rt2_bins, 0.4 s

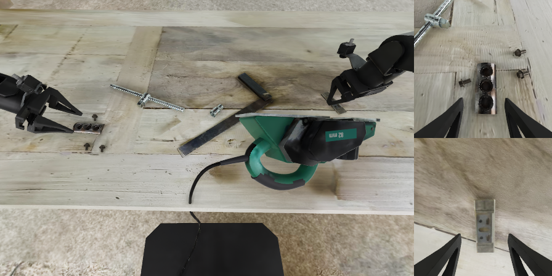R 567 -350 27, 15 6 -99, 31 -95 -1, 59. L 492 369 26, -5 -74 -67, -100 7 -1, 52. Base. Camera 217 24 416, 50 0 -87, 0 -100 0

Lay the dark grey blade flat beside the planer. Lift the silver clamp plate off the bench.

0 129 128 118 128 128 128 104 126 123 118 128 128 127 122 128 128 128
